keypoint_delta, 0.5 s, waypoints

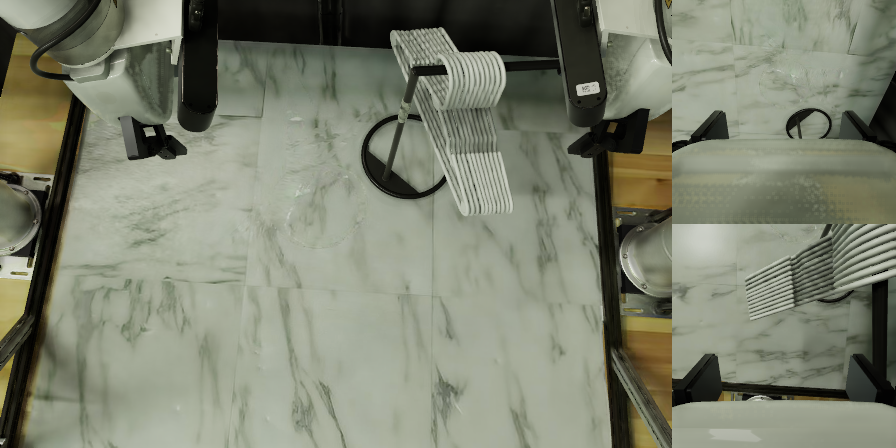R 267 598 321, -21 98 -2, 1 2 100, 89. L -173 606 323, 21 98 4, -4 -3 100, 89. Camera 968, 1 95 30, 100 -1 0

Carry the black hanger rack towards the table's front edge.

R557496574429469496415466495 L666512533551469525595468531
